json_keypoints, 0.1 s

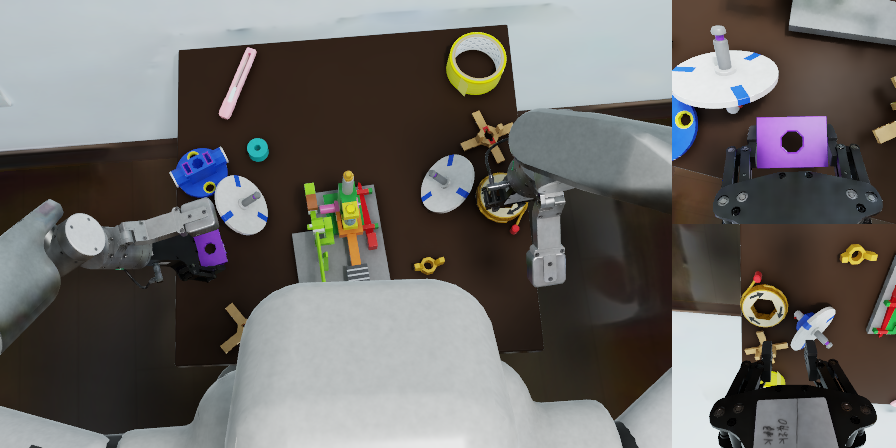R 360 -226 193, 9 -1 -100, -15 99 -2, 29. L 338 207 58, 17 -60 -78, -96 -28 0, 56. Camera 10 23 1291, 28 -1 -96, -3 -100 0
{"right": {"points": [349.7, -224.7, 312.3, 363.6, -249.9, 193.3, 356.2, -201.5, 192.2]}, "left": {"points": [317.4, 279.1, 151.4, 302.0, 196.6, 57.6, 374.7, 217.9, 57.5]}}

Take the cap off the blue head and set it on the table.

{"right": {"points": [349.6, -224.7, 312.3, 363.7, -250.1, 193.3, 356.1, -201.1, 192.3]}, "left": {"points": [314.1, 278.6, 141.7, 303.8, 198.3, 47.9, 363.3, 215.1, 47.4]}}
